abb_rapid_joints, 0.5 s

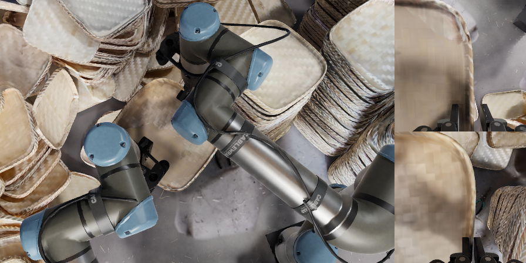R joints -56 -94 -73 -106 95 0, 478 -70 607, -4 5 -100, 56 -82 -7, 8. L joints -88 -69 -94 -103 88 146, 342 129 606, 3 -4 -100, -58 81 -5, 27. Camera 116 53 1541, 27 -10 -96, -33 -94 0
T_ROB_R: MoveAbsJ [-55.9,-93.7,-72.6,-105.5,94.7,-0.4], vmax, fine, tool0;
T_ROB_R: g_MoveTo 7.9;
T_ROB_L: MoveAbsJ [-88.1,-69.2,-94.4,-103.4,87.7,146.3], vmax, fine, tool0;
T_ROB_L: g_MoveTo 27.4;

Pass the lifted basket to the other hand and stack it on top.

T_ROB_R: MoveAbsJ [-55.9,-93.8,-72.6,-105.5,94.6,-0.4], vmax, fine, tool0;
T_ROB_R: g_MoveTo 0.2;
T_ROB_L: MoveAbsJ [-86.1,-69.6,-86.7,-110.4,88.0,139.4], vmax, fine, tool0;
T_ROB_L: g_MoveTo 66.1;
